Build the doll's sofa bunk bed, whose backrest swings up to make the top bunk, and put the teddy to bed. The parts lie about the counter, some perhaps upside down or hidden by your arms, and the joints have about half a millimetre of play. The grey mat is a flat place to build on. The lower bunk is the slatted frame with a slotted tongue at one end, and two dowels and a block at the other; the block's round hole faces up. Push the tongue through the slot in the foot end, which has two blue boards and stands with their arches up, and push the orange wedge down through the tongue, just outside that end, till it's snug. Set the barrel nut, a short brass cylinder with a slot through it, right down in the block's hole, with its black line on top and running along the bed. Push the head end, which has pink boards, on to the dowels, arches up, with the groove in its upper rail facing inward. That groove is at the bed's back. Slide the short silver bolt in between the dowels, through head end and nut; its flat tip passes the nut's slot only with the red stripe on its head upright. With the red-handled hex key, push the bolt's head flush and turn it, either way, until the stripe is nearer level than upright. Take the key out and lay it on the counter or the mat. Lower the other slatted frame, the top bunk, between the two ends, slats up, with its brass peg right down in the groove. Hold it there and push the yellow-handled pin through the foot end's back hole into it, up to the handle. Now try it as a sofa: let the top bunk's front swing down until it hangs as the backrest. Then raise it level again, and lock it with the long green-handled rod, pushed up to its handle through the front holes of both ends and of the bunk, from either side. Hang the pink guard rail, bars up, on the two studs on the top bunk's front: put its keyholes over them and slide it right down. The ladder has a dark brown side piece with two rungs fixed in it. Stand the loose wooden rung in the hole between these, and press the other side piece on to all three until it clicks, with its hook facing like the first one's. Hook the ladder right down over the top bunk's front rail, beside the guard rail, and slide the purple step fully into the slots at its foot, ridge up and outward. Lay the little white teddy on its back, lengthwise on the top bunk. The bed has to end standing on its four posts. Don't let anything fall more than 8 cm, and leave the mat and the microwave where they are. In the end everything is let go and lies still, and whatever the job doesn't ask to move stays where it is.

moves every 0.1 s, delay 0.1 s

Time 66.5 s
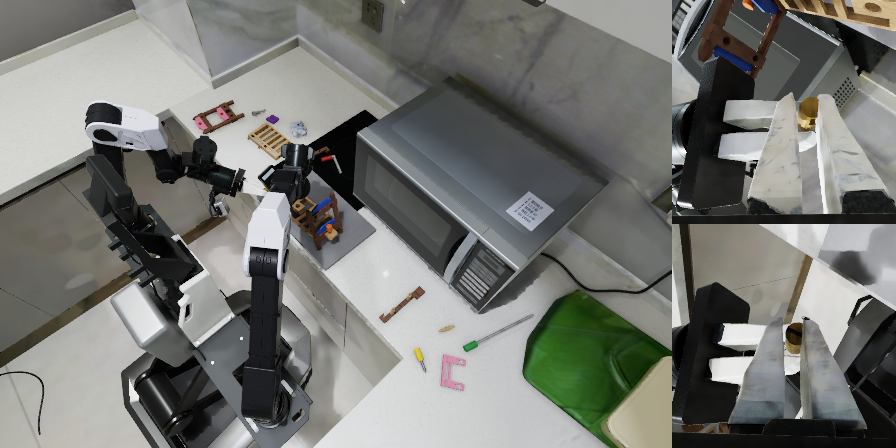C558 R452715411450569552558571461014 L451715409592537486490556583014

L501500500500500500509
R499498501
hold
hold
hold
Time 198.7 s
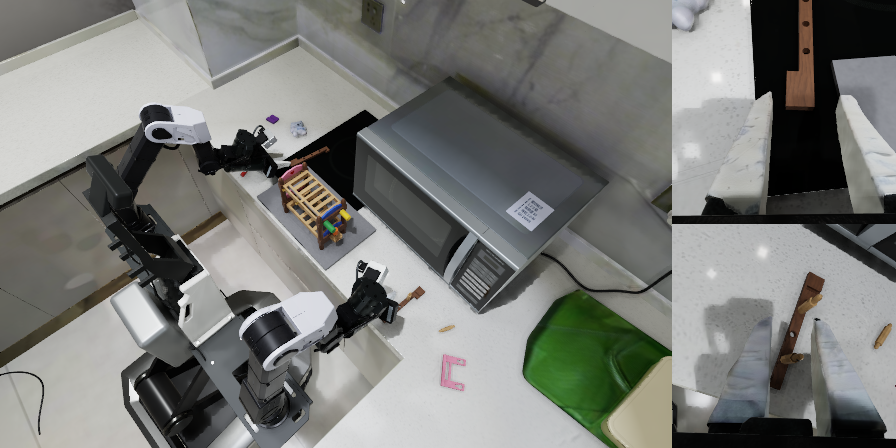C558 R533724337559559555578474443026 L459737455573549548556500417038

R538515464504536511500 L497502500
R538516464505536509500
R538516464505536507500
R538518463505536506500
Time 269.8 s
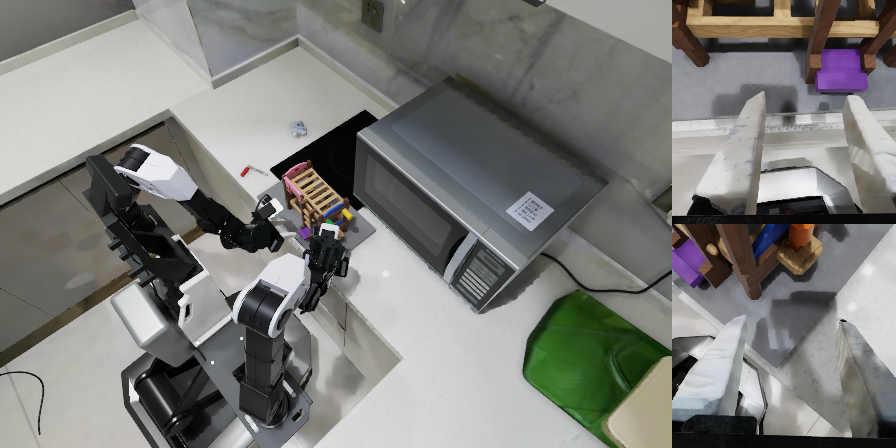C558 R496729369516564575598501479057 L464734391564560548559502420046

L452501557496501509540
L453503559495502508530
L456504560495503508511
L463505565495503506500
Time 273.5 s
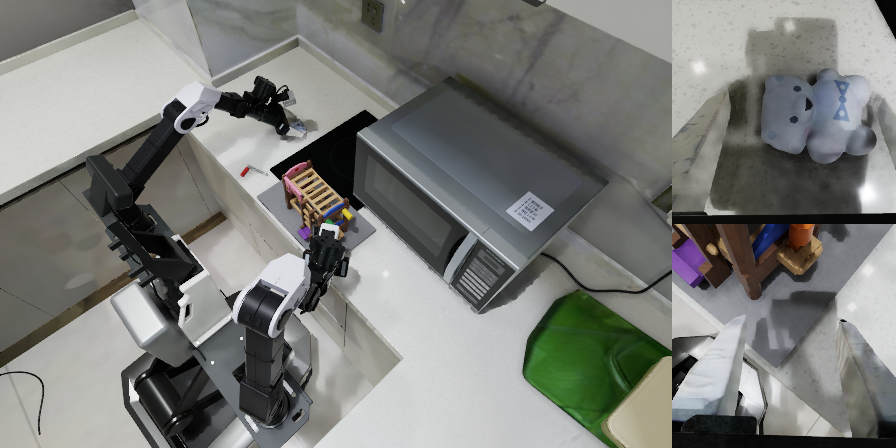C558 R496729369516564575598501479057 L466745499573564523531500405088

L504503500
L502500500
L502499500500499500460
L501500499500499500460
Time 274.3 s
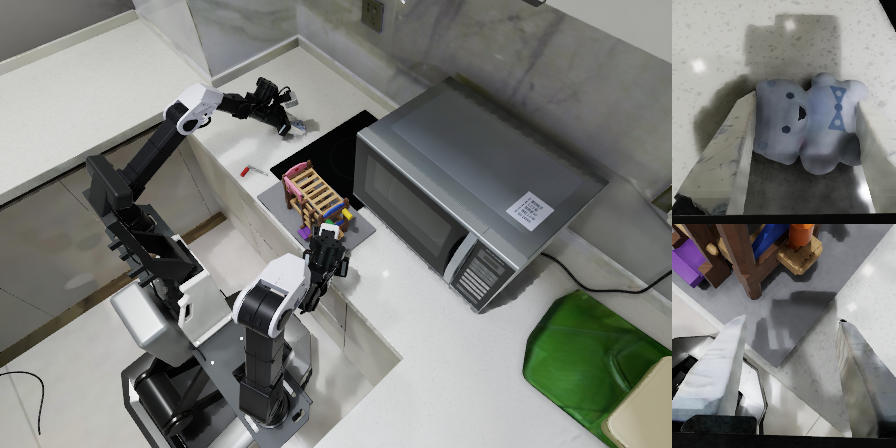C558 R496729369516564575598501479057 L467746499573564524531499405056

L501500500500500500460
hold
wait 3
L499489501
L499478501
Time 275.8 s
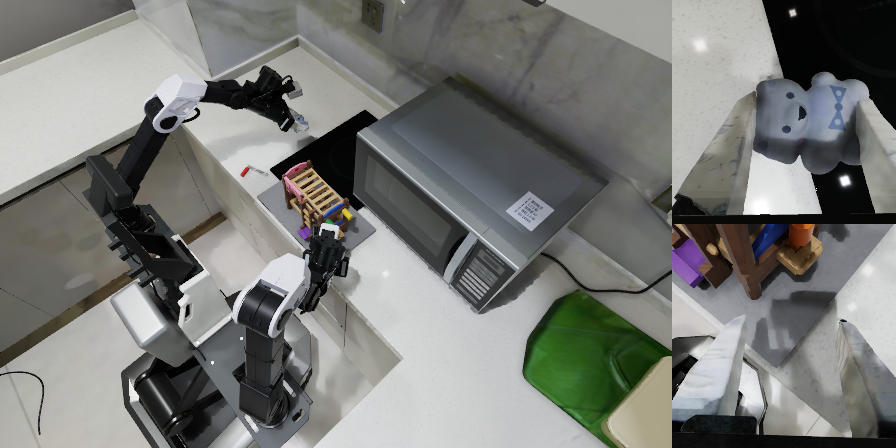C558 R496729369516564575598501479057 L472716473564571529542498409056

L517451448501496502490
L518449447502496500490
L517453443502496499490
L515457441502496499490
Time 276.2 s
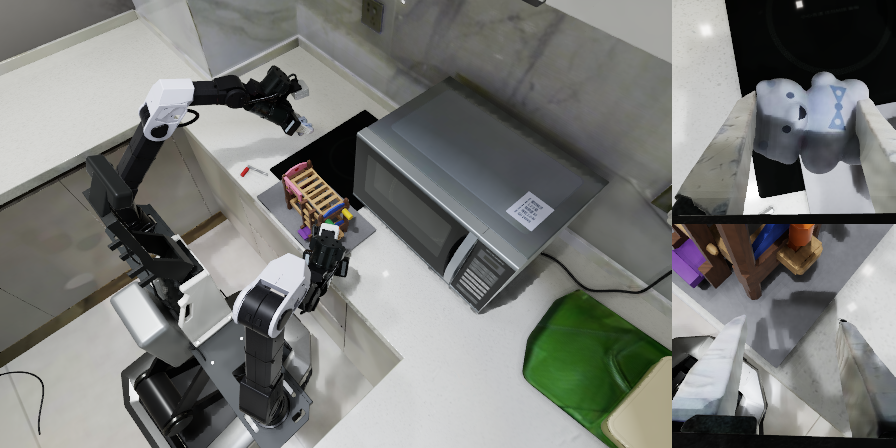C558 R496729369516564575598501479057 L477701456559573534549501413056

L515469436503496499490
L517478434503496498490
L516498431503497498490
L517511432504497496490
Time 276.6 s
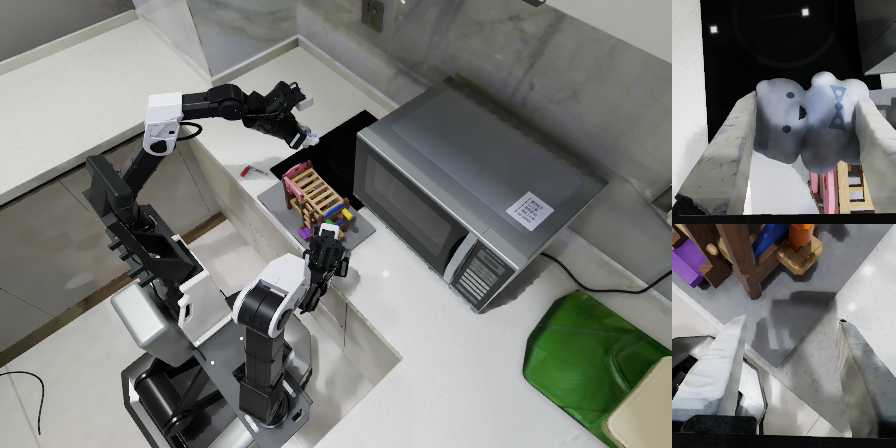C558 R496729369516564575598501479057 L482690432558570542557502418056

L513527441503498497490
L509537451502499499490
L504532467
L502524479501499501490
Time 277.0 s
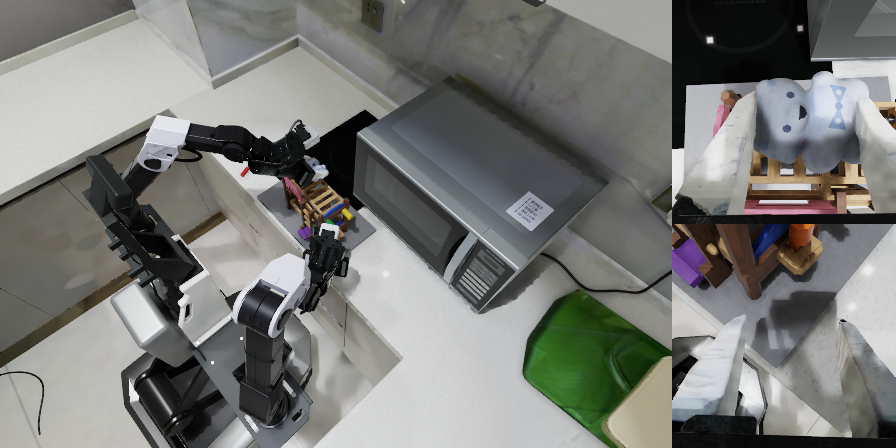C558 R496729369516564575598501479057 L487698411560565546560501420056

L501515489
L499511494
L498508498
L498505500
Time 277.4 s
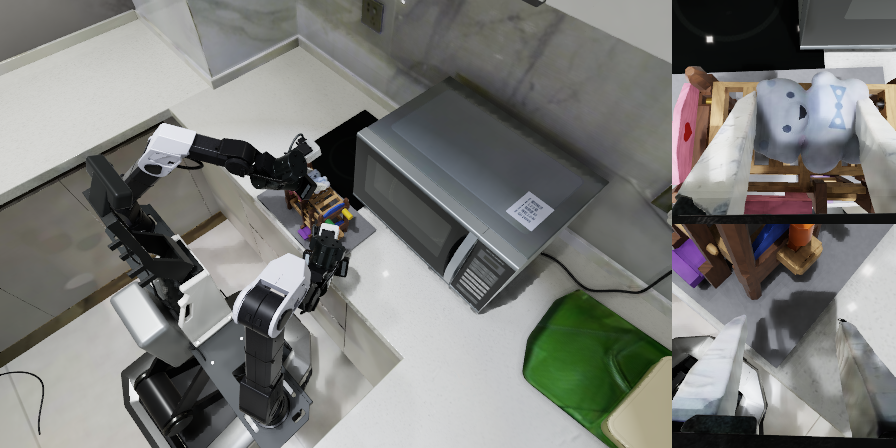C558 R496729369516564575598501479057 L488702407560564547561501421056

L498504501
L498504501
L499504501
L499502501
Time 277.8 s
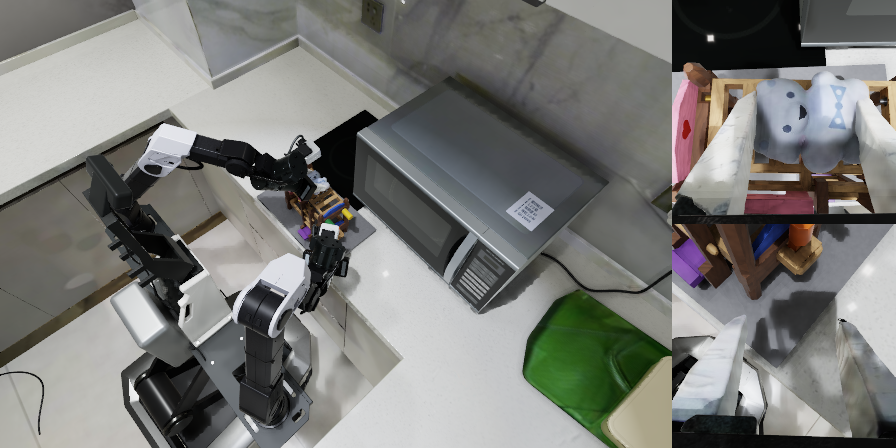C558 R496729369516564575598501479057 L487702407560565547561502421056

hold
hold
hold
hold
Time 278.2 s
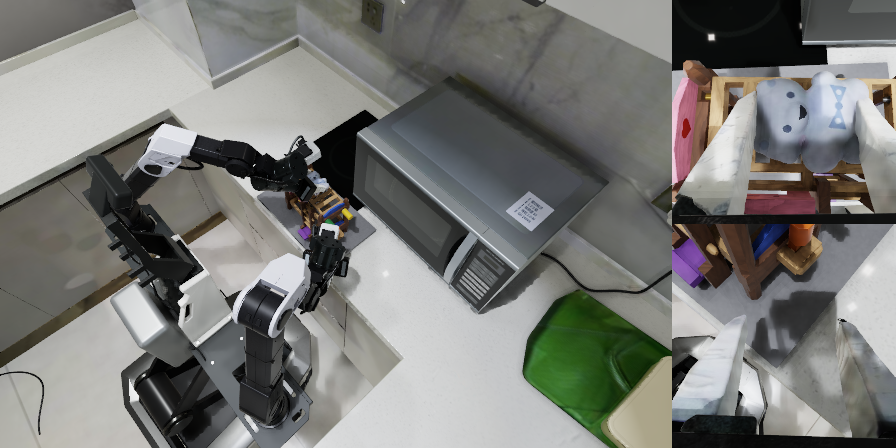C558 R496729369516564575598501479057 L487703407559565547561502421056

L501505500
L501509501
L500510501
L500509501
L500508500
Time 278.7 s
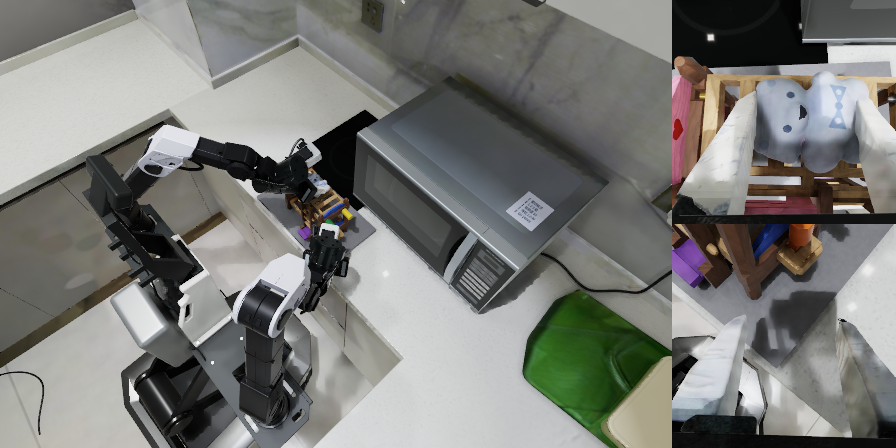C558 R496729369516564575598501479057 L488706407560565547561502421056

L500509500
L500508500
L500506500
L500506500
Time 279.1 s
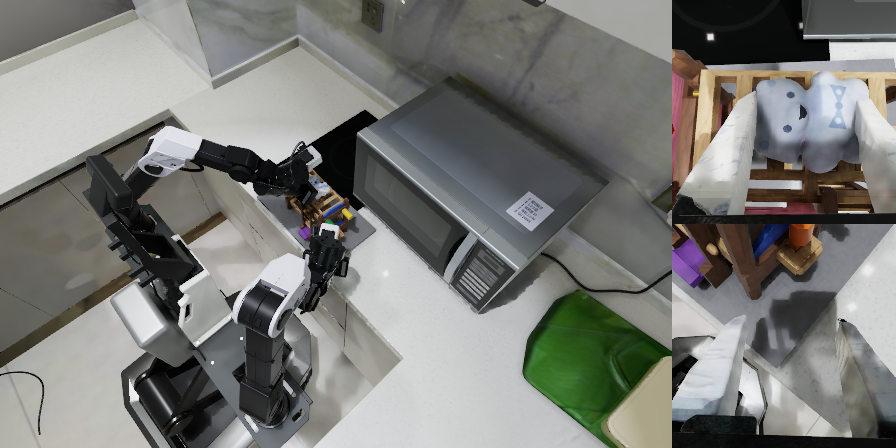C558 R496729369516564575598501479057 L488708407560565547561502421056

L499504501
L499502500
L499501500
hold
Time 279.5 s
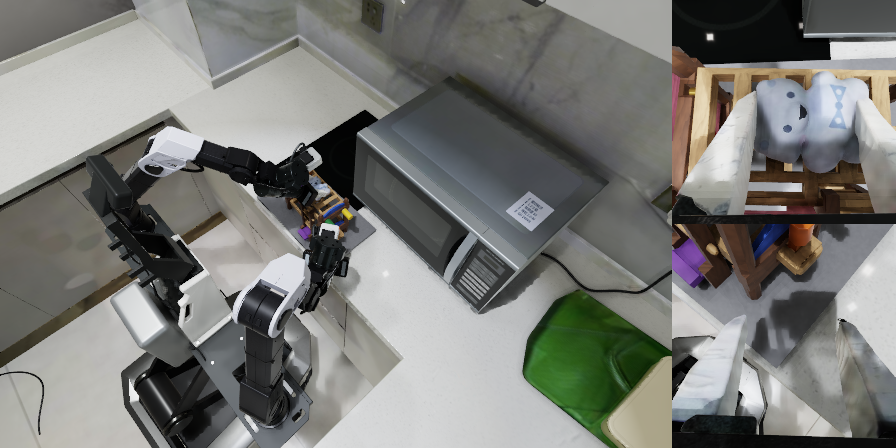C558 R496729369516564575598501479057 L488709407560565547561502421055

hold
R499490496501499500500 L500501500501500500526
R497481491 L500501500501500500526
R498462485504500499500 L500501500500500500522
R498447483507500498500 L500500499500500500505
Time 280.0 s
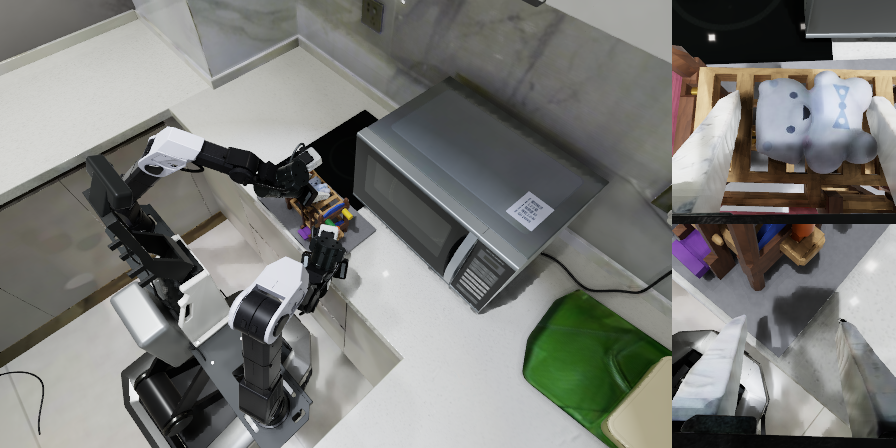C558 R494727366514566574598502480057 L488710407559565548561502421077

R503431491510500497500 L495494495
R508421501512499496500 L490487491
R514428516511499496500 L487475488
R517441525508500497500 L487466488
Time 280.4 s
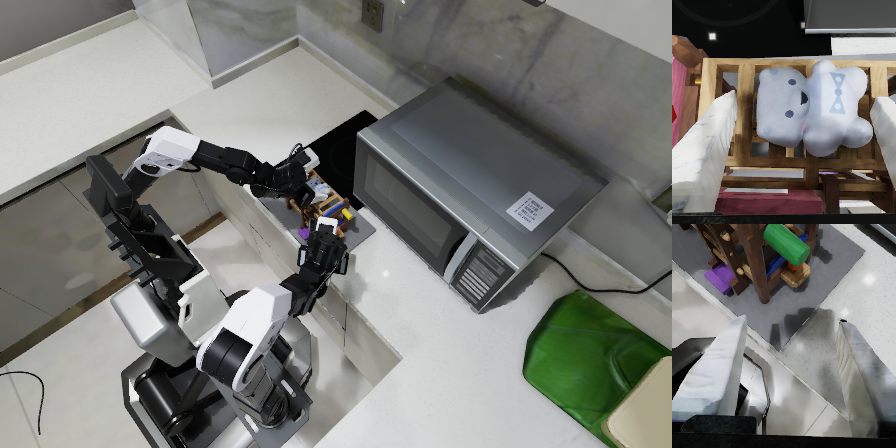C558 R495706364514559579598502481057 L485707405559565548561503421080

R515460524504500498500 L480462495500501498500
R511474520503500499500 L473459501499502496500
R506489511 L457477515499503496500
R503497505 L448497526500503497500
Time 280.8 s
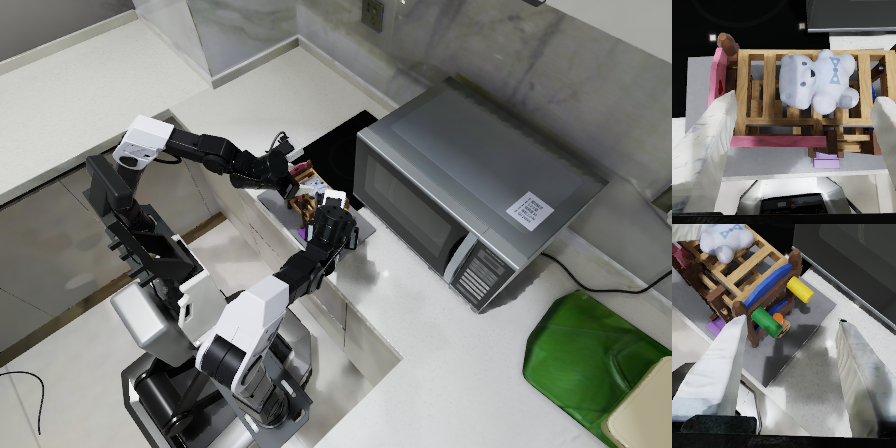C558 R500691371516554583598500481057 L476695404562564546559501419080

L440514534501503498500
L437520534501503498500
R500498501 L437523534502503496500
R500499501 L438526535502503496500
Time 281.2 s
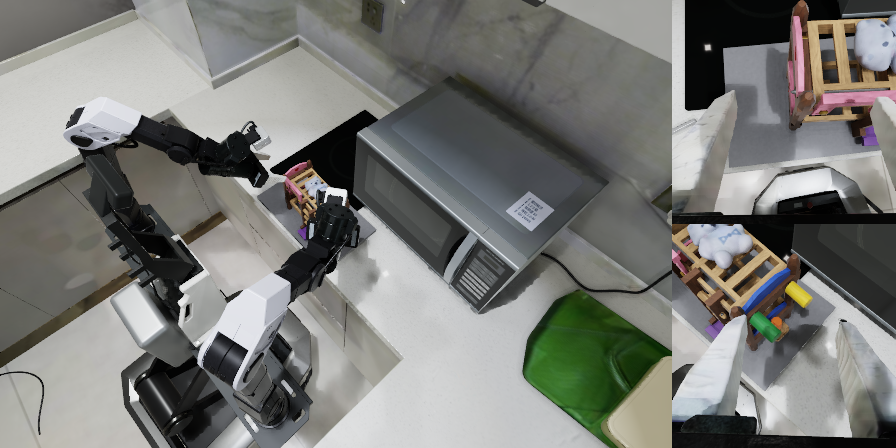C558 R500691372516554583598500481057 L455699416568559543554500416080

L446528530502503497500
L454526526503501498500
L469518517502501498500
L478514512501500499500
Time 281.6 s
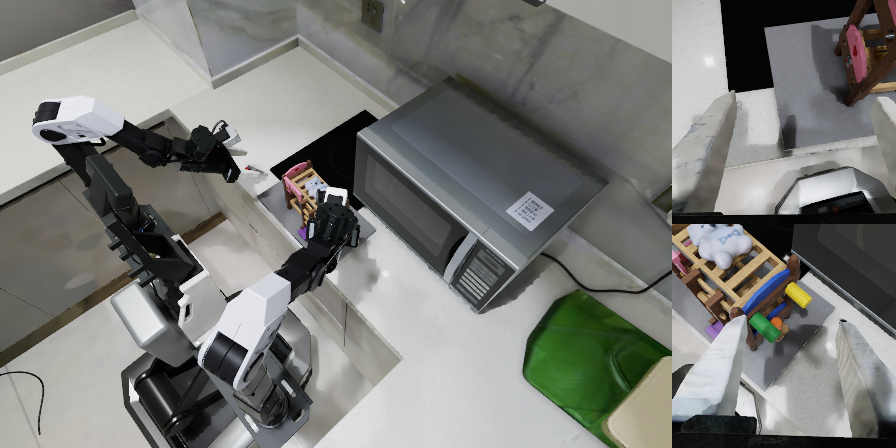C558 R501691372516554583598501481057 L438708426572555542550501413080

L488507507
L492504504
L497501502
L499499501
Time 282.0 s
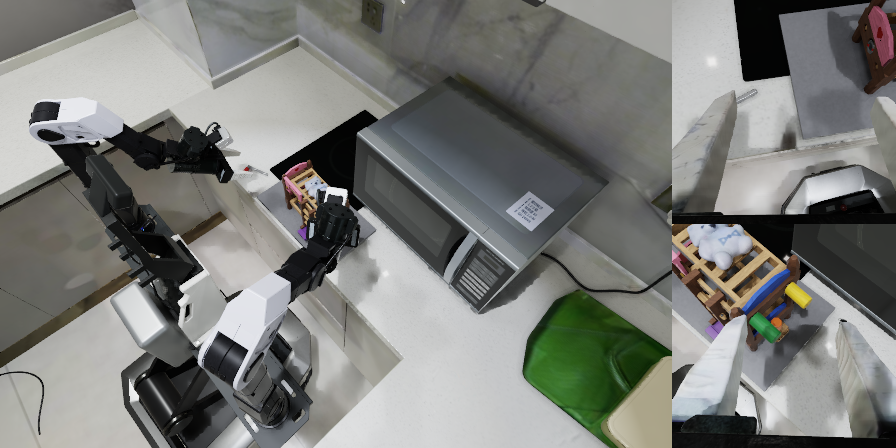C558 R501691372516554583598501481057 L435710427572555542550501414080

hold
hold
hold
hold
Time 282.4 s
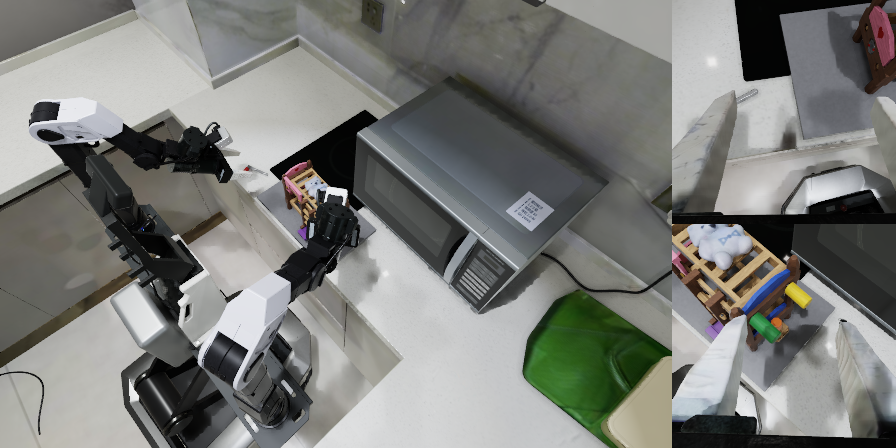C558 R501691372516554583598501481057 L435710427572555542550501414080

hold
hold
hold
hold
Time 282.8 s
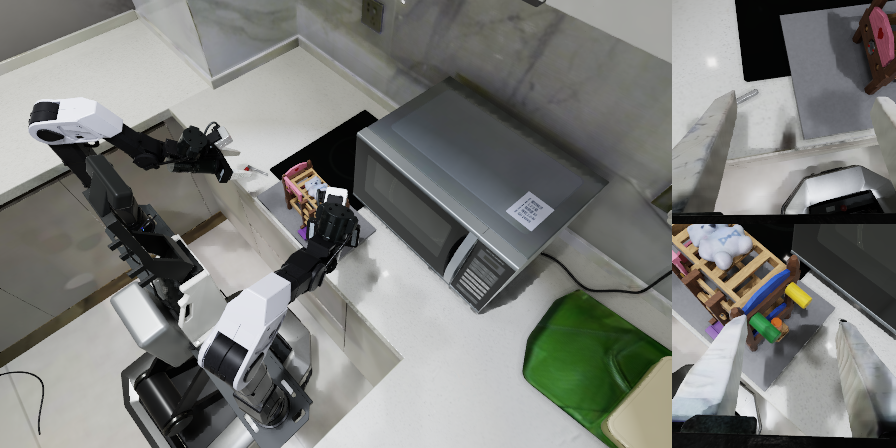C558 R501691372516554583598501481057 L435710428572555542550501414080

hold
hold
hold
hold
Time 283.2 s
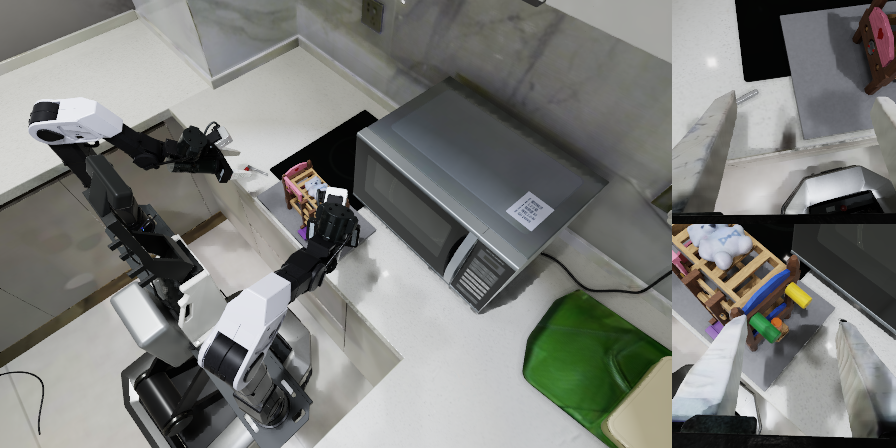C558 R501691372516554583598501481057 L435710428572555542550501414080

done
